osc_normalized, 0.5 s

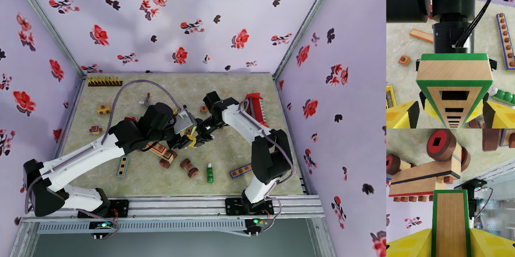R 238 -46 160, -30 76 -58, -91 -41 -7, 31. L 233 -43 251, 37 -69 -62, -91 -41 -9, 57. Camera -121 -44 912, 48 -3 -88, -2 -100 2

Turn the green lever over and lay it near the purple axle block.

[0.000, 0.000, 0.000, 0.000, 0.000, 0.000, 1.00, 0.000, 0.001, -0.003, 0.005, -0.003, 0.000, -0.14]
